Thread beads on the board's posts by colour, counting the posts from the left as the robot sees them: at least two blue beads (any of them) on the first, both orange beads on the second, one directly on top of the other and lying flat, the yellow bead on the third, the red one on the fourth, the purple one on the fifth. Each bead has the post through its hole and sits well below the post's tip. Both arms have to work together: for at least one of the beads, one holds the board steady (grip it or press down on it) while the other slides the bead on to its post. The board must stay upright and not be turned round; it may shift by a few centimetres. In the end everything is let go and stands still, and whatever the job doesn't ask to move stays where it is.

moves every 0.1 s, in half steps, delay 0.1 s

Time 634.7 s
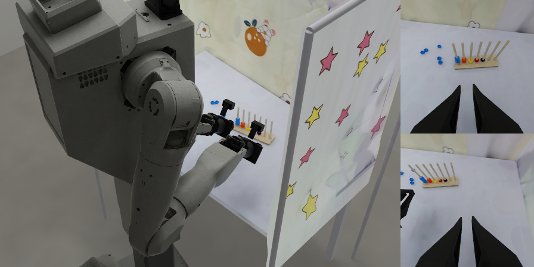C544 R554855602545567559579500439019e463816485 L532866645548562562579500439023e404815579 E500547

hold
hold
hold
hold
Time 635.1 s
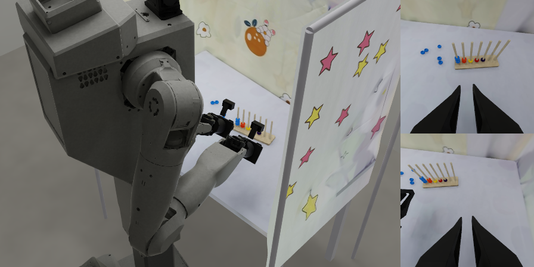C544 R554855602545567559579500439019e463816485 L532866645547562562579500439023e404815579 E500547

hold
hold
hold
hold
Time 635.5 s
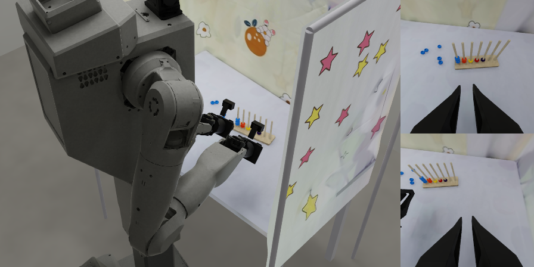C544 R554855602545567559579500439019e463816485 L532866645547562562579501439023e404815579 E500547

hold
hold
hold
hold
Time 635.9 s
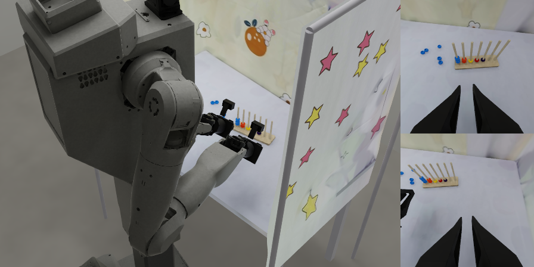C544 R554855602545567559579500439019e463816485 L532866645547562562579501439023e404815579 E500547

done
